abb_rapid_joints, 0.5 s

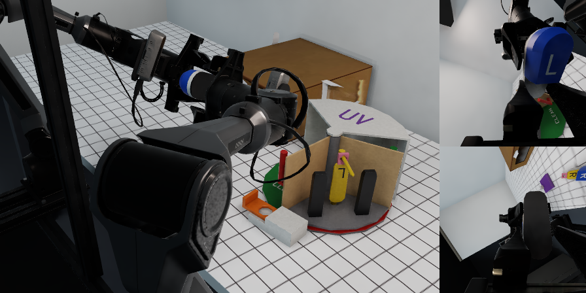R joints 28 64 -45 89 51 14, 192 -11 299, 19 95 -23, -47 -12 -88, 63. L joints -28 73 -39 73 -52 5, 228 15 283, 28 -95 -11, -47 -3 -88, 42. Camera -207 -587 626, 51 68 -53, 80 -60 0
T_ROB_R: MoveAbsJ [27.6,64.4,-44.7,88.6,50.7,13.9], vmax, fine, tool0;
T_ROB_R: g_MoveTo 63.1;
T_ROB_L: MoveAbsJ [-27.8,72.9,-39.1,72.7,-52.4,5.2], vmax, fine, tool0;
T_ROB_L: g_MoveTo 42.4;

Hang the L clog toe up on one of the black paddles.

T_ROB_R: MoveAbsJ [29.9,65.8,-45.4,90.1,48.1,12.4], vmax, fine, tool0;
T_ROB_R: g_MoveTo 64.1;
T_ROB_L: g_MoveTo 31.3;
